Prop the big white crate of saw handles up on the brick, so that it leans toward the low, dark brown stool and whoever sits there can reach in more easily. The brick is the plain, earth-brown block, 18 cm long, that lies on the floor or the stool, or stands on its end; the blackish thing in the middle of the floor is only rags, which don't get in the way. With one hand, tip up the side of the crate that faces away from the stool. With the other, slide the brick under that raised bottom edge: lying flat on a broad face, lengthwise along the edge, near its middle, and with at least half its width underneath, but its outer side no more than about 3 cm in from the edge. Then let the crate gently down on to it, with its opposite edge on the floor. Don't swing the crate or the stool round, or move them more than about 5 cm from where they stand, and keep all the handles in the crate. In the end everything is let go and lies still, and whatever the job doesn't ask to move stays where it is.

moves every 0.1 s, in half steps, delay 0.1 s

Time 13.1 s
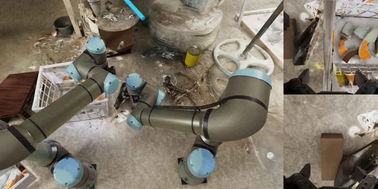C557 R480727394494593537402500483087 L435694404485596524402489483088

R481554515526498501500
R479558515530498502500
R483558511532498502500
R490552507534500502500
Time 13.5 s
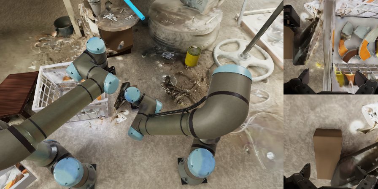C557 R477735396492586550402502482087 L435694404485596524402489483088

R498542500534500504500
R506532498534500506500
R514520493532500508500
R520512491530502508500
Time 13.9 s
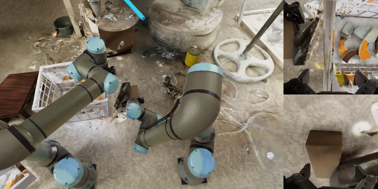C557 R476743397490573568402503482087 L435694404485596524402489483088

R521502489526502509500
R522498491522502507500
R520496493516500505500
R514498495510500503500
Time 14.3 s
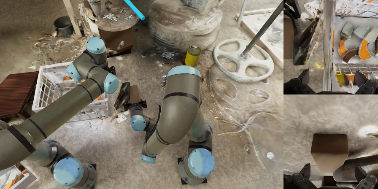C557 R479743395487558580401500483087 L435694404485596524402489483088

R508500498
hold
hold
hold
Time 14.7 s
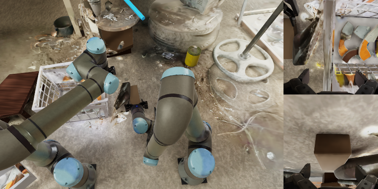C557 R480743395486555582401499483087 L435694404485596524402489483088

hold
R502512500 L500512500500498500476
R502522502 L500524500500498498476
R502528502502500498500 L498534500500498498476
R502526502 L498534500498500500492
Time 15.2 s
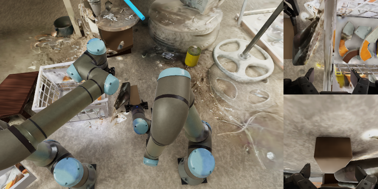C557 R481745395486555582401499483087 L435695404486596524402490483072

R502522500 L496532500
R500520500 L496530498
R500518500 L496528498
R498518500 L496524498
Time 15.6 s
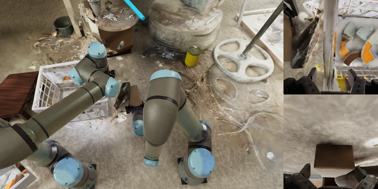C557 R481750395486555583401500483087 L435701404486596524402490483064

R500516500 L496522500
R498514500 L496520500
R500512500 L498520500
R500510500 L498518500
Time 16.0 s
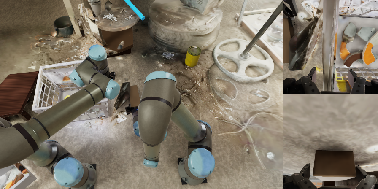C557 R481752395486555583401500483087 L434704404486596524402490483064

R500510500 L498516500
R500510500 L496514500
R498508500 L496514498
R498506500 L496514498
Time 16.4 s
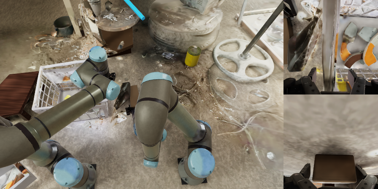C557 R481754395486555583401501483087 L434706404486596524402490483064

R498506500 L498514498
R500506500 L498510500
R500506500 L498510500
R500504500 L498510500
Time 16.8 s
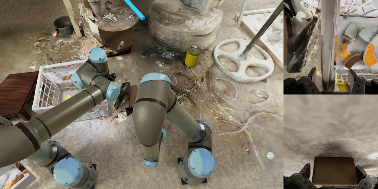C557 R481755395486555583401501483087 L434708404486596524402490483064

R500504500 L498510500
R500500498500500500492 L498508500500500500467
R500498498500500500492 L498506500500500500467
R500496496500500500492 L498504498500500500468
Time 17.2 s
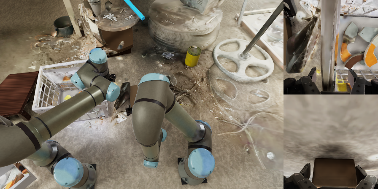C557 R481756395486555583401501483083 L434708404486596524402490483056

R500496498500500500460 L500504498500498500460
R500496496500500500460 L500504498500498500468
R500496498500500500460 L500502500500500500470
R500494496500500500460 L500502500500500500485
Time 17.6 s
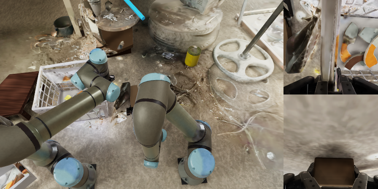C557 R481755394486555582401501483069 L434709404486596524402490482011

R500492496500500500460 L498500500500500500495
R500492496500500500460 L498500500500498500495
R500494498 L498500500500500500495
hold
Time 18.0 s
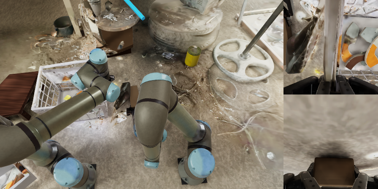C557 R481755394486555582401501483070 L434709404486596524402490483005

hold
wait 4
R498500500 L492492500500500498495
R498500500498500502490 L486482499502500494495
R494500500 L480472497502500492495
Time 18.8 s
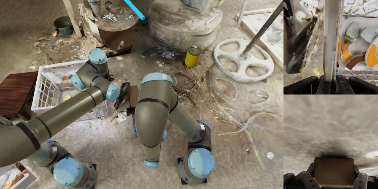C557 R481754394486555582401501483070 L433708404487596524402490483005

R490500501498498502490 L482470497502500492495
R488500501 L482470497502500492495
R490500499 L482470499501500490495
R490502499500498500490 L480468499503500490495
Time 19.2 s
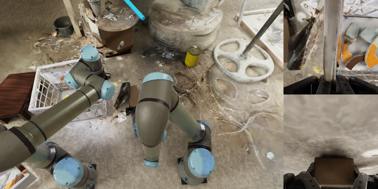C557 R480754394485555582402500482070 L431704403491597524402495483005

R490502499 L482470499503500490495
R486500499 L482470497504498492495
R486500499500498500490 L482472497501498490495
R486500497 L480472497501500490495
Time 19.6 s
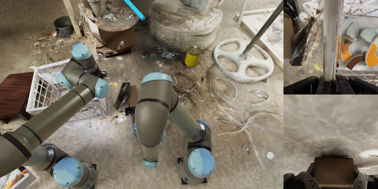C557 R478754393485555582402500482070 L427699403497597526402502483005

R486500499500496500490 L478470497501500490495
R486502497 L478472497502500492495
R486502499 L480470497502500492495
R488502499500498500490 L480472497504500492495
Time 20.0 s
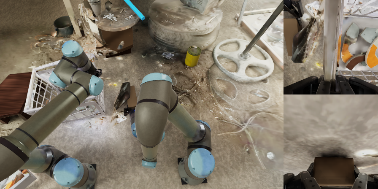C557 R476754393483555582402500480070 L423694402503596526402508483006

R490500499 L486478499502500494495
R488500499 L484478499502498492514
R486500497500496500490 L484478499502500492510
R482500497 L478474497503500490510
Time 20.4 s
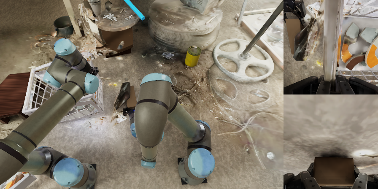C557 R474754393483555581402500479070 L420691402507596527402512483010

R484500497 L478472497504500492500
R482502499500498500490 L476472497502498492500
R484502499 L478472497502500492500
R486500499500496500490 L482478497502500492500
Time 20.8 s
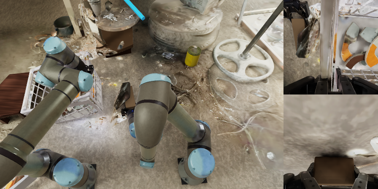C557 R472754393481555581403500478070 L416686401512595528403518483015

R484500497 L480478497502500492500
R482500497500496500490 L480478497502500492500
R480502497 L476476497502500492500
R482502497500496500490 L480478495502500494500
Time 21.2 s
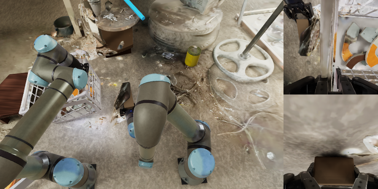C557 R469754392480555581403500476070 L413683401517594529404523483015

R484502497 L480480497502498494500
R486502497 L482482497502498494500
R486500499500498500490 L484484497502500494500
R488500499 L488488497
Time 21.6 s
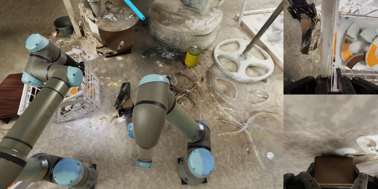C557 R467754392479555581403500475070 L410680400521593530405526483015

R488500499500496500490 L488488499502500496500
R490502499 L488488499
R486502499 L488488499502498496500
R488502499 L490490499
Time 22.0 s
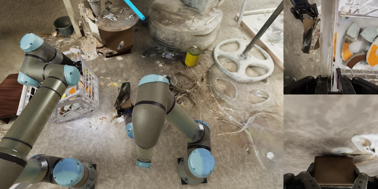C557 R465754392477555580404500473070 L407678400523592530406529484015

R488502499500498500490 L490490499500500496500
R492502498 L490492499
R492500498 L492492498
R492500498 L494494498502500498500
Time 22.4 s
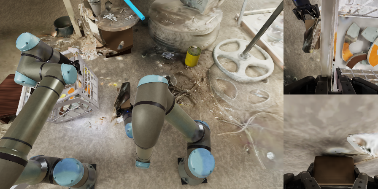C557 R463754392477555580404500472070 L406676399525592530406531484015

R492500498498498500490 L492494498
R492500498 L494494500
R494500498 L494496498500500498500
R494500498 L494496498
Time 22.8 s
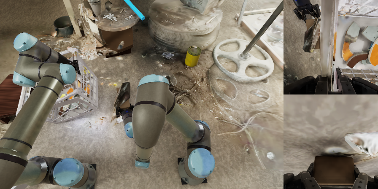C557 R462754392476555580404500472070 L405676399526591531407532484015

R492500498 L494496498
R492500498500498500490 L494496500
R492500498 L494496500500498498500
R494500498 L496496500
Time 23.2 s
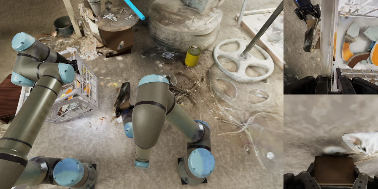C557 R461754392476555580404500471070 L404675399527591531407533484015

R494502498 L496498500
R494502498 L494498500
R492502498 L494496500500500498500
R494502498500498500490 L494496498
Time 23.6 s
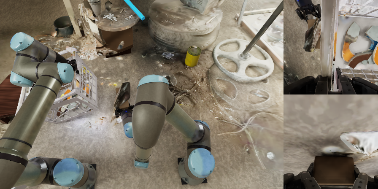C557 R461754391476555580404500471070 L403675399527591531407534484015

R494502498 L496498498
hold
hold
hold
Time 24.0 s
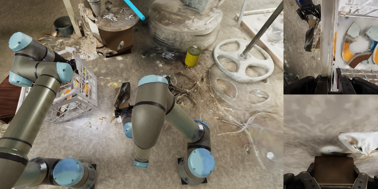C557 R460754391475555580404500471070 L403674399528591531407534484015

hold
R486502499
R476500495
R466500494
R466500494
R464500494
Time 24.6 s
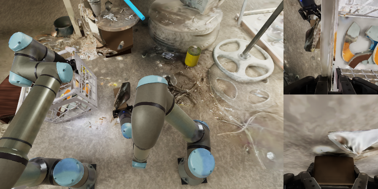C557 R457754391475556579404500470070 L403674399528591531407534484015

R466500494
R474500495
R474500495
R472500493
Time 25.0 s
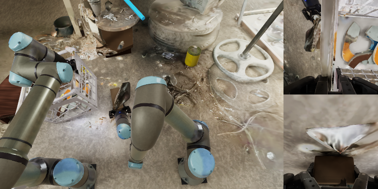C557 R451754390475555580404500470070 L403674399528591531407534484015

R466500494
R466502494
R466502494
R466502494
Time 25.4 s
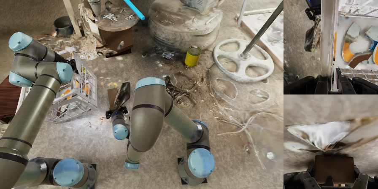C557 R445753389475555580404500470071 L403674399528591531407534484015

R474500495
R474500495
R472500493
R466500494
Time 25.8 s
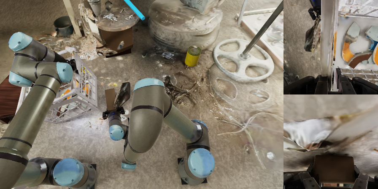C557 R440753388475555579404500470071 L403674399528591531407534484015

R468502494
R468502494500502500490
R466502494
R474500495
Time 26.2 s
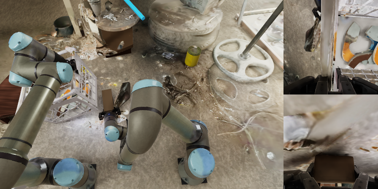C557 R434753387476555580404500471071 L403674399528591531407534484015

R474500495
R472502495
R464500494
R466502494
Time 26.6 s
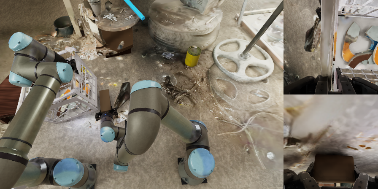C557 R429753386476555580404500471071 L403674399528591531407534484015

R466500494
R466502494
R474500495
R476502495
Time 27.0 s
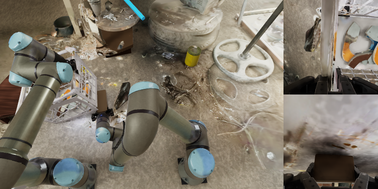C557 R423753385476555580404500471072 L403674399528591531407534484015

R476502495
R480502495
R488500497
R496500498500500500514
